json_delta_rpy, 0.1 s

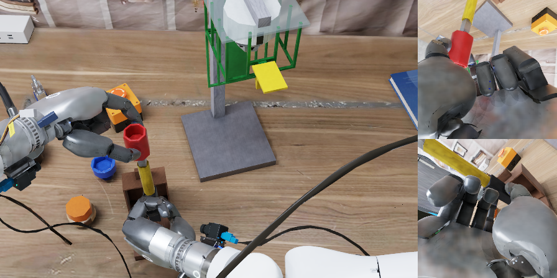R 428 138 128, 97 17 -19, 16 -98 -7, 17, tips -44 -147 236, -46 -177 238, -11 -127 172, 11 -127 167, 23 -134 139. L 428 146 303, 3 -50 -87, 100 6 0, 31, tips -73 144 220, -73 188 221, -32 148 127, -13 150 125, 2 166 111. Camera -5 -6 892, 60 6 -80, 7 -100 -2

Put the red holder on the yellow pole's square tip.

{"right": {"grip": 0.00}, "left": {"position": {"x": 0.1, "y": -0.6, "z": -3.2}, "rotation": {"roll": -0.8, "pitch": -0.2, "yaw": -1.0}, "grip": 0.13}}
